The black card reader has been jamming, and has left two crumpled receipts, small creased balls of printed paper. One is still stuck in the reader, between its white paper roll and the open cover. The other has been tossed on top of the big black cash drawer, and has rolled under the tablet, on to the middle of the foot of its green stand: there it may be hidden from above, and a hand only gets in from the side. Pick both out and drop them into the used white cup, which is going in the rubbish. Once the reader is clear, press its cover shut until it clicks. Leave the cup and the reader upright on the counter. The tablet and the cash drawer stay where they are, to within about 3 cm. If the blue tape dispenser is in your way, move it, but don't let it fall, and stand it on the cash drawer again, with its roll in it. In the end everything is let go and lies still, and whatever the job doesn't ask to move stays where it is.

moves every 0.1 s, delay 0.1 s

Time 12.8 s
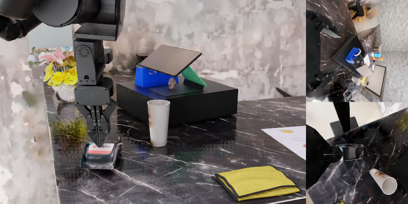C515 R467587471503598521599499489000e454494388 L457538637577558473468498405104e370522580

R501504498
R500504498
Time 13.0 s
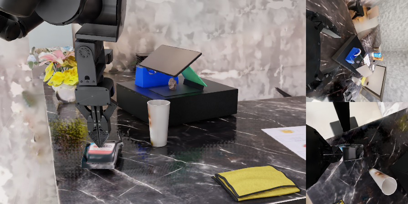C515 R467588471503598521599499489000e454493389 L457538637577558473468498405104e370522580

R499494495
R499485492
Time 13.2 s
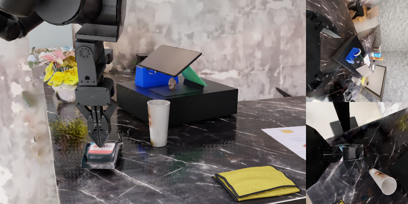C515 R467587471503598520599500489000e454493388 L457538637577558473468498405104e370522580

R500469488503500500515
R501458483505500499515
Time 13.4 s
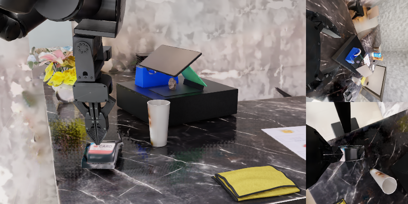C515 R466585470502598520599500490000e454492387 L457538637577558473468498405104e370522580

R501455475506501498538
R501455474508501498530
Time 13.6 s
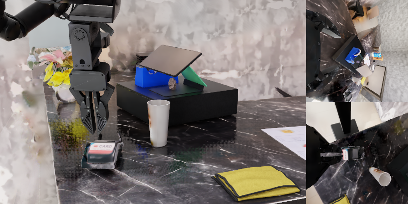C515 R465575465502597525599501490014e451484379 L457538637577558473468498405104e370522580

R502474481505500498520e479467473
R503492492501500498507
